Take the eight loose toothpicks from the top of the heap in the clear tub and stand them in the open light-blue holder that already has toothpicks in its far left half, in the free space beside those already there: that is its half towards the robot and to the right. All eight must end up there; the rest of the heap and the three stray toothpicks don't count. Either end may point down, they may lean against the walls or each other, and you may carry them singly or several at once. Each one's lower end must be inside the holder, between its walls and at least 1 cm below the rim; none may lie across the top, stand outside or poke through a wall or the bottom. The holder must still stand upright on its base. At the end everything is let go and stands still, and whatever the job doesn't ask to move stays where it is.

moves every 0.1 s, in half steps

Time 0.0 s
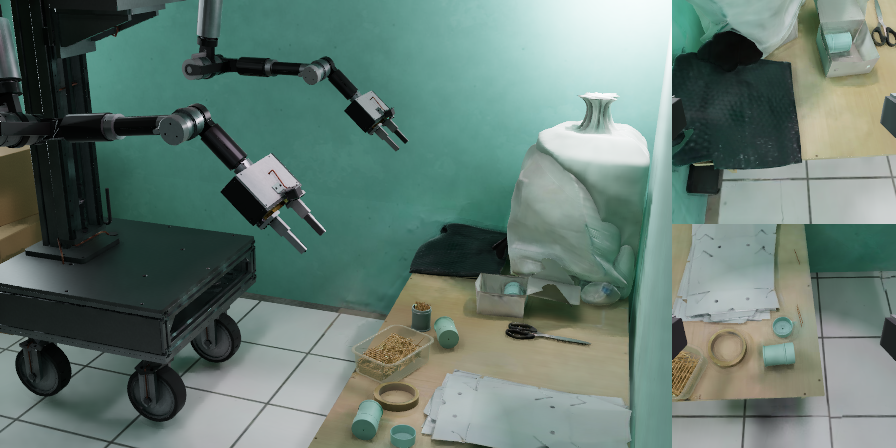C520 R487631583569568476466501406082e349591625 L540639783569567474466499406082e406593838 E500556

B501495501
R498508505 L503496497 B502490501
R496510506 L503496497 B504486500
R498506505 L503496497 B505482500
R499506504 L502498499 B505481500
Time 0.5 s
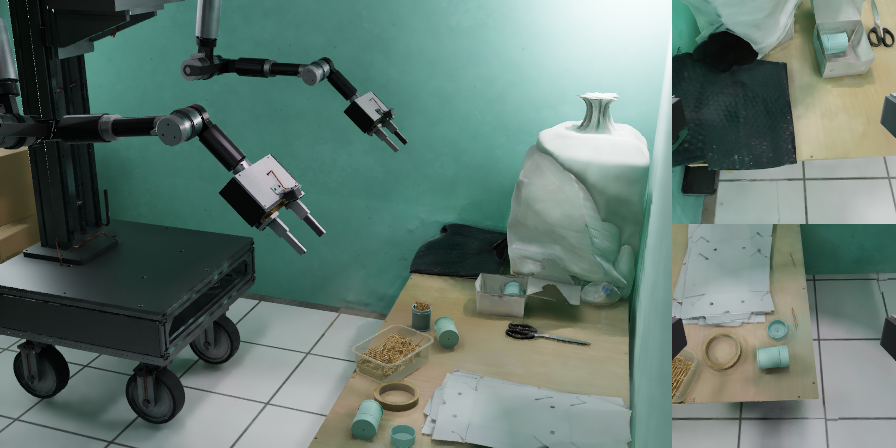C520 R487631579569568476466501406082e349590622 L540639780569567474466499406082e406593835 E500556

R499506503 B505481500
R499504503 B505481500
B505481500
B505481500
B505481500
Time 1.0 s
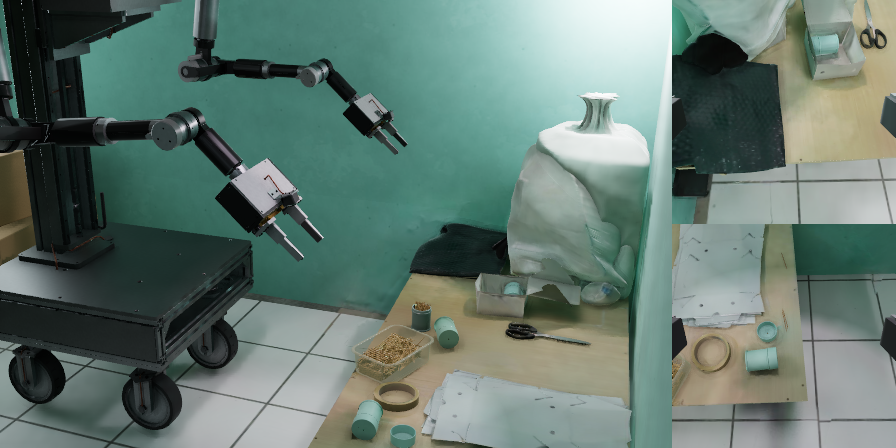C520 R486631573569568476466501406082e348590615 L539639774569567474466499406082e405593828 E500556

B505481500
B505481500
B505481500
B505481500
B505481500
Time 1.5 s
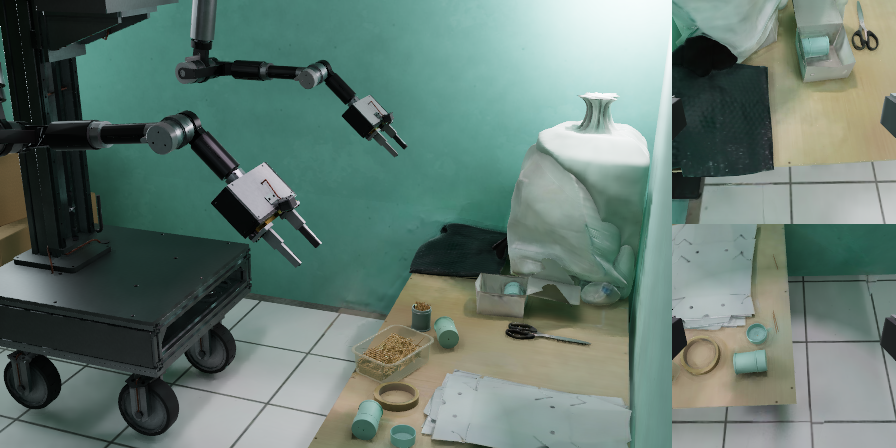C520 R485631567569568476466501406082e348590609 L539639767569567474466499406082e404593822 E500556

B505481500
B505481500
B505481500
B505481500
B505482500
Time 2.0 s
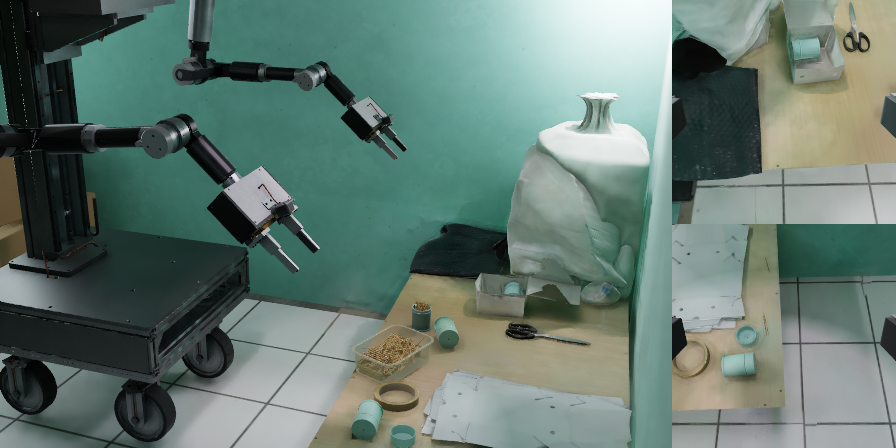C520 R485631560569568476466501406082e347590603 L538639761569567474466499406082e404593816 E500556

B505482500
B505482500
B505481500
B505481500
B505481500
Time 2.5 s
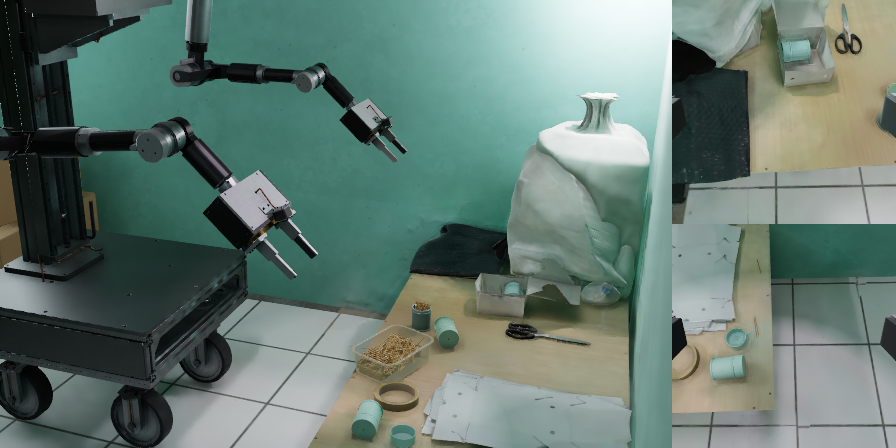C520 R484631554569568476466501406082e346590596 L537639755569567474466499406082e403593810 E500556

B505481500
B505481500
B505481500
B505481500
B505481500
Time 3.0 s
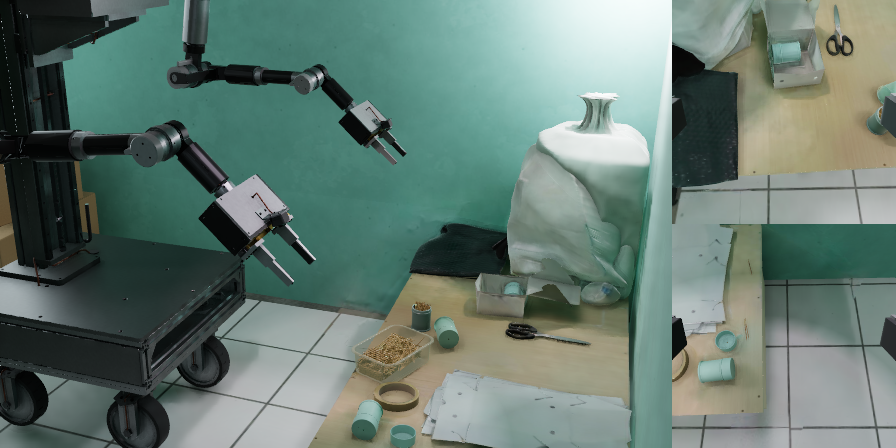C520 R483631548569568476466501406082e346590590 L537639749569567474466499406082e402593803 E500556

B505481500
B505481500
B505481500
B505481500
B505481500
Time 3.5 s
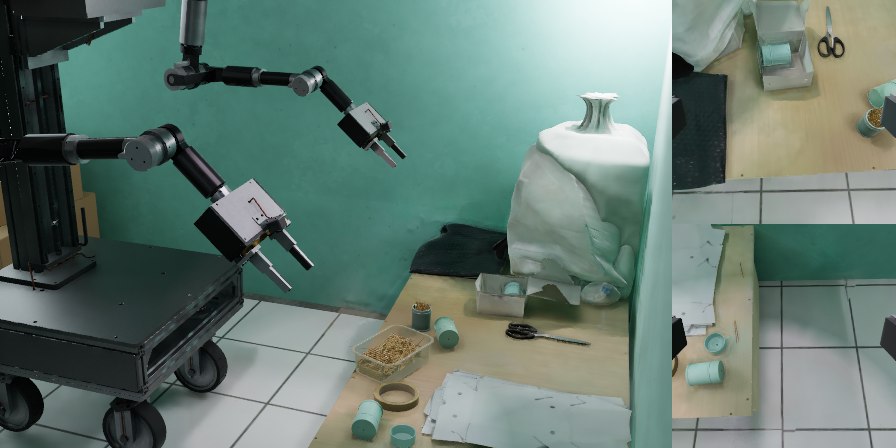C520 R483631542569568476466501406082e345590584 L536639742569567474466499406082e402593797 E500556

B505481500
B505481500
B506481500
B506481500
B505481500
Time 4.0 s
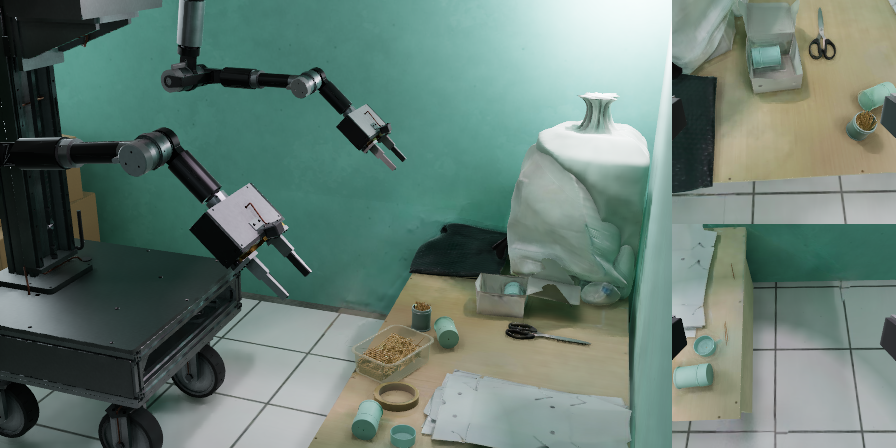C520 R482631535569568476466501406082e344590577 L536639736569567474466499406082e401593791 E500556

B505481500
B505481500
B505481500
B505481500
B505481500
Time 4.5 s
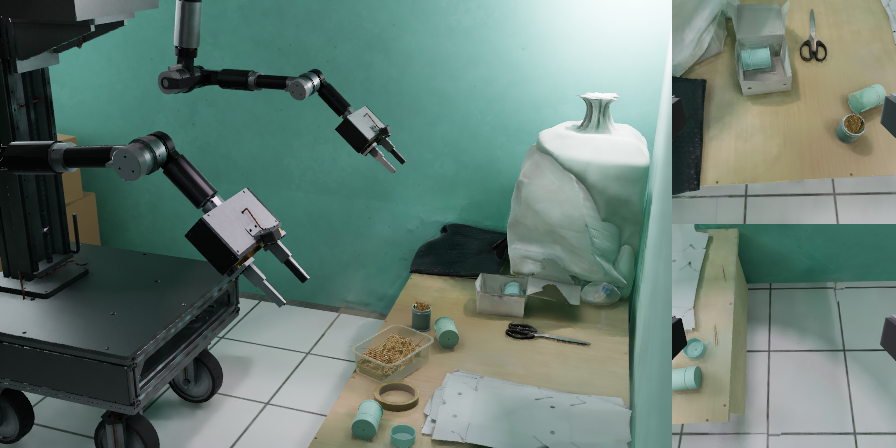C520 R481631529569568476466501406082e344590571 L535639730569567474466499406082e400593784 E500556

B505481500
B505482500
B505482500
B505482500
B505481500
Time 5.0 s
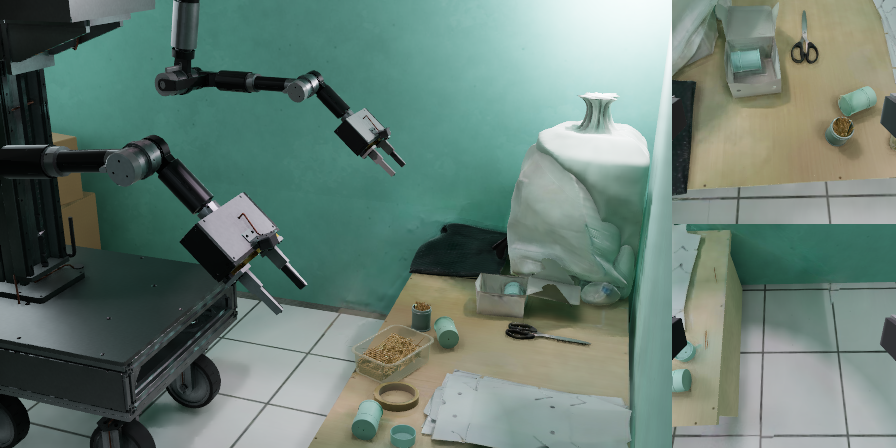C520 R481631523569568476466501406082e343590565 L534639724569567474466499406082e400593778 E500556

B505481500
B505481500
B505481500
B505481500
B505481500
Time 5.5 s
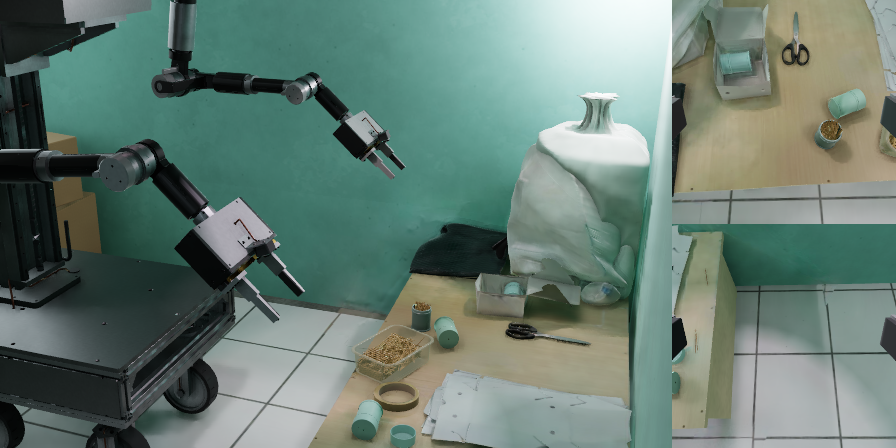C520 R480631517569568476466501406082e343590559 L534639718569567474466499406082e399593773 E500556

B505481500
B505481500
B505481500
B505481500
B505481500
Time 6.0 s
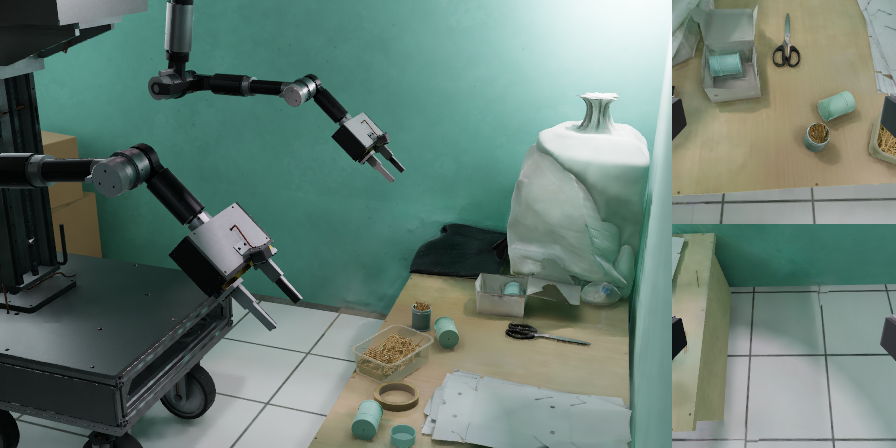C520 R479631510569568476466501406082e342590552 L533639711569567474466499406082e398593766 E500556

B505481500
B505481500
B504486500
B503491500
B502495500
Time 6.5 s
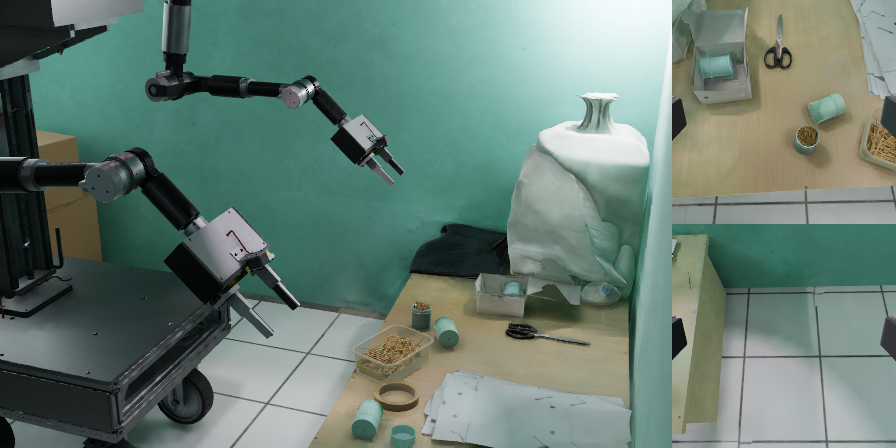C520 R479631505569568476466501406082e341590547 L532639706569567474466499406082e398593761 E500556

hold
hold
L500504494e503500497
L500518475499502503500e509500490
L499536449498506505500e521500482
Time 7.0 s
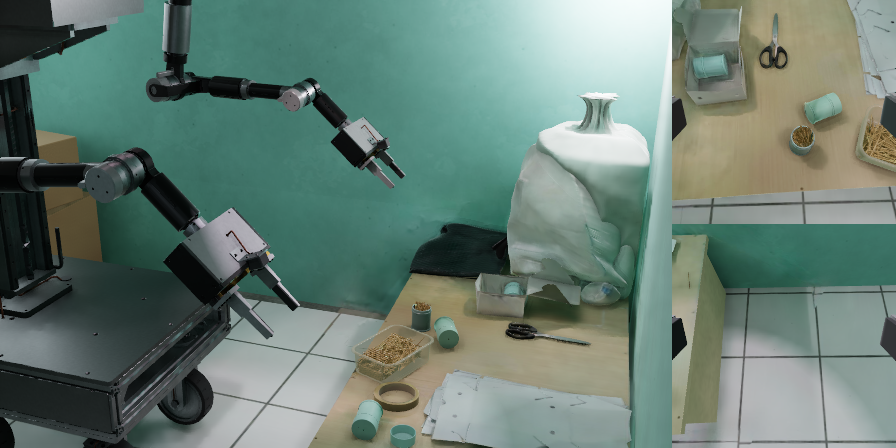C520 R479631505569568476466501406082e341590547 L533641702568568473464498407082e400593759 E500556

L498550427496508508500e531500472
L495560406497508510500e539500465
L492568391498510511500e547496458
L486572380498514511500e551494453
L479572374498516511500e554490447
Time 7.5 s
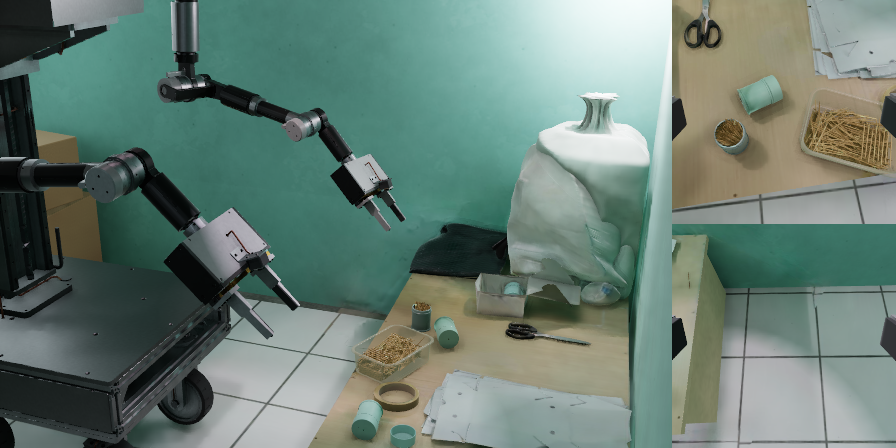C520 R479631505569568476466501406082e341590547 L530660674558573464456491411082e411592748 E500556

L475572373499516511500e557486444
L473570378503516509500e561482443
L468566388505518509500e561478443
L470560402506518506500e558474442
L474556418508516506500e556470442
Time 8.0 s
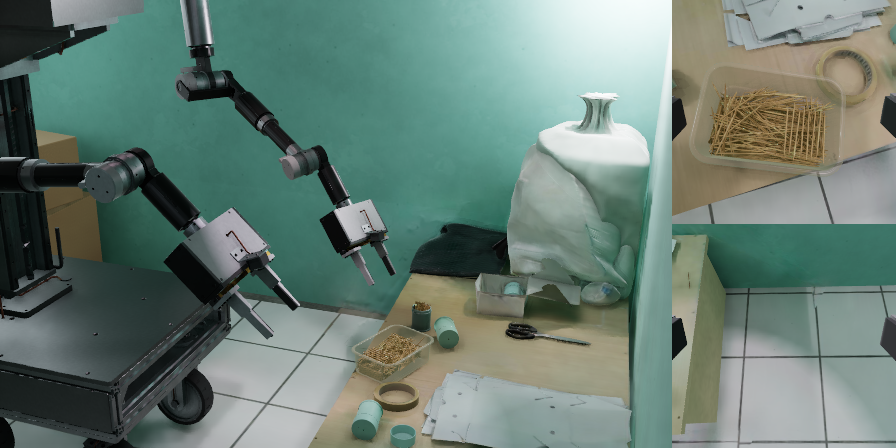C520 R479631505569568476466501406082e341590547 L521679644545579459443490418082e427586733 E500556

L476550436510516505500e555468445
L486540452510514503500e550466449
L493534468511512501500e545466453
L498526482510510499500e539468459
L503520490510508499500e531472466
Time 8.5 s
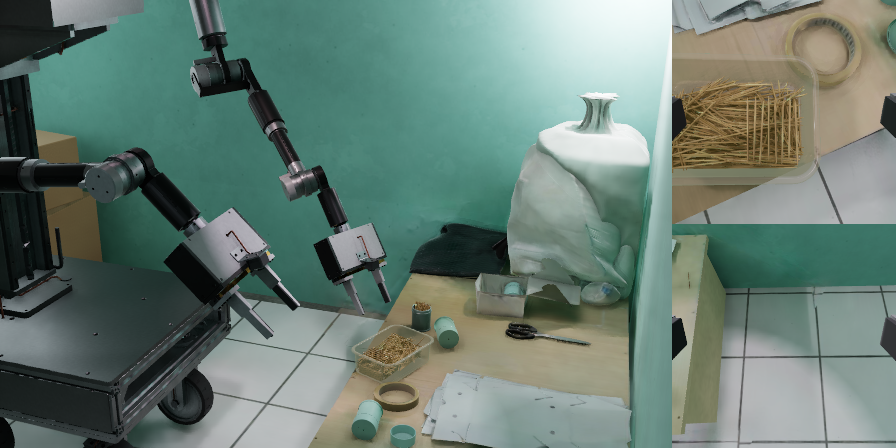C520 R479631505569568476466501406082e341590547 L517690634539584461434496425082e438578721 E500556

L506514498510506499500e526474470
L508506499506504498500e518482479
L506504500e509490489
Le504496494
hold
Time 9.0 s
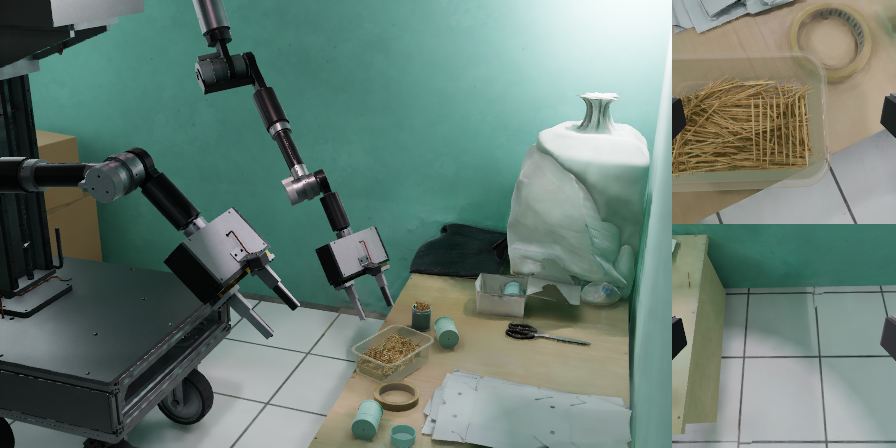C520 R479631505569568476466501406082e341590547 L518691634539585463432499426082e442574716 E500556

hold
hold
hold
L504510501510500509477
L507522502517500518477
L515512495516500516494
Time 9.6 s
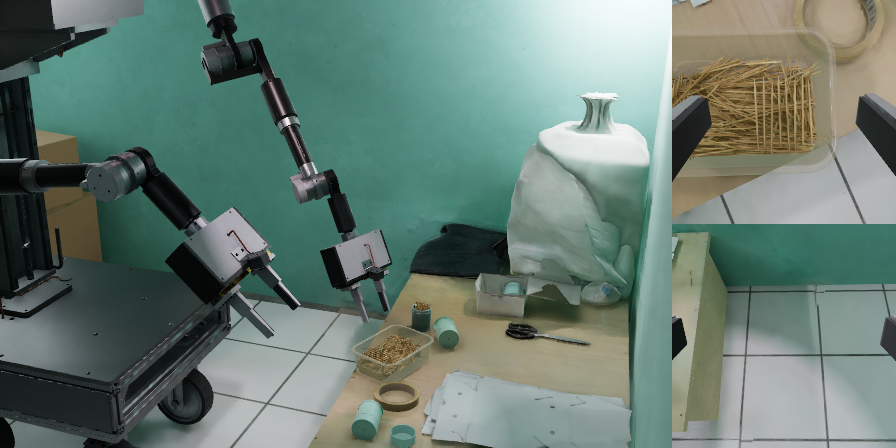C520 R479632506569569477466502406082e342593547 L519694635531590470433499426060e448566704 E500556

L510514492510500511500
L509518495510500509500
R500494500 L508516497510498509500
R498488501 L507516495508500510500e522528497
R498484501 L508516493508500510500
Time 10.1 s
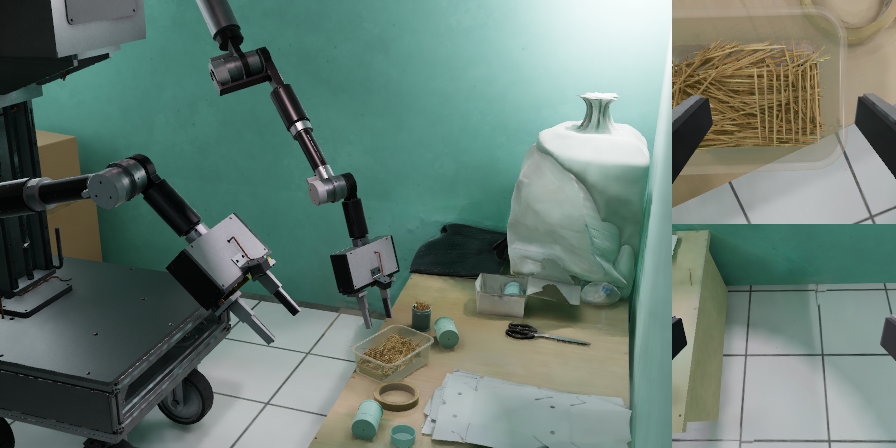C520 R479634506569569477466502406082e344605546 L520698635522595479433499426060e453570699 E500556

R500484500 L506518500507498508500e524520490
R500482500 L506514498507500508500
R498480501 L507510495506500506500
R498480501 L505512496506500506500
R498482501 L505512496506500506500e520528502
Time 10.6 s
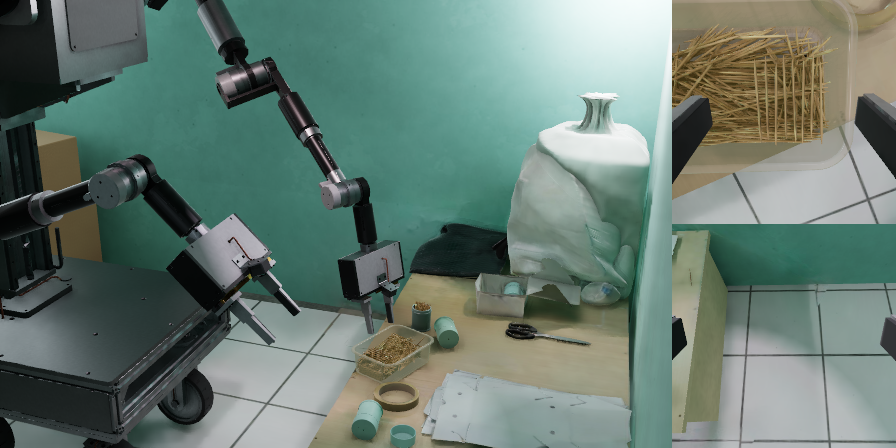C520 R479634506569569477466502406082e347616544 L520701635515598486433499426060e456576696 E500556

R498482501 L506514498506500506500e518524498
R498482501 L506512498506500506500e520522497
R497480499 L508508497504500505500
R498482501 L505514496505500509500e518524498
R498482501 L503514501506500506500
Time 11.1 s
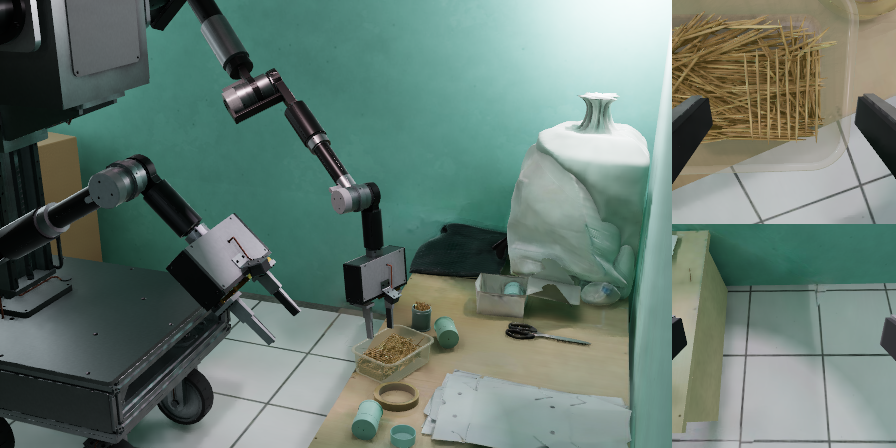C520 R479634506569569477466502406082e352626542 L521704634508599491434498425060e460582694 E500556

R498482501 L510514503510502505500
R500482500 L504512499506500504500
R500482500 L505510496506500506500
R498482501 L503510497504500505500
R498482501 L506510498505500507500
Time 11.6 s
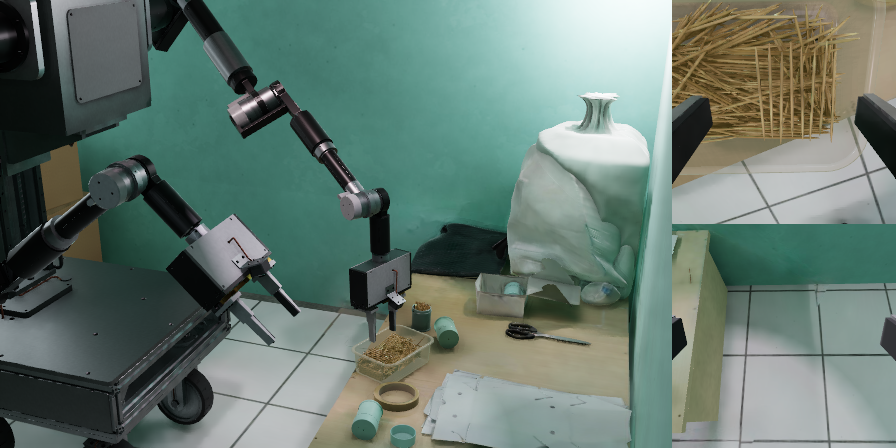C520 R479634506569569477466502406082e358636539 L522706635504600497433500425060e462588692 E500556

R498482501 L505512496507500508500
R498480501 L505510496506500504500
R498480501 L506510498506500506500
R498480501 L504512499507500508500
R498482501 L500512500504500505500
